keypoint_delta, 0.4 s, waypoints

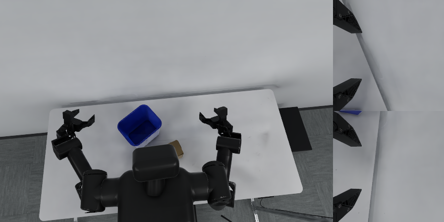R 252 1287 487, -34 58 74, 94 13 33, 97. L -507 1275 475, 27 56 78, 94 1 -33, 103. Camera 1512, 0 94 35, 100 0 0

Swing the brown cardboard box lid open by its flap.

R537518423508469507423520460
